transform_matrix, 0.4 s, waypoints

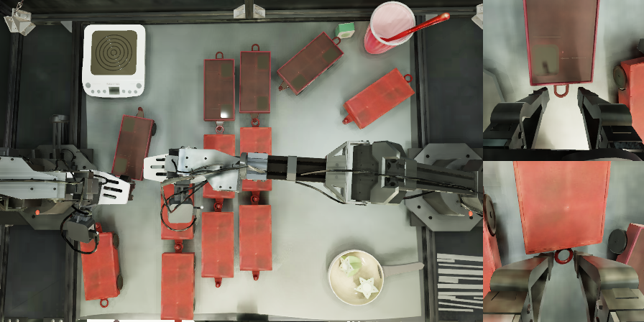R 43 168 39, -1 29 -96, -1 96 30, 19. L 6 291 47, -2 -16 -99, -17 -97 16, 33. Camera 2 -6 850, 7 3 -100, 0 -100 -3
right matrix: -1.000 -0.014 -0.012 0.043 -0.017 0.955 0.295 0.168 0.008 0.295 -0.955 0.039; gripper: 0.019
left matrix: 0.986 -0.166 -0.023 0.006 -0.167 -0.973 -0.161 0.291 0.004 0.163 -0.987 0.047; gripper: 0.033

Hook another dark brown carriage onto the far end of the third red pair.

right matrix: -1.000 -0.014 -0.014 0.043 -0.017 0.955 0.295 0.168 0.009 0.296 -0.955 0.039; gripper: 0.000
left matrix: 0.986 -0.163 -0.022 0.005 -0.165 -0.973 -0.160 0.291 0.004 0.162 -0.987 0.035; gripper: 0.034
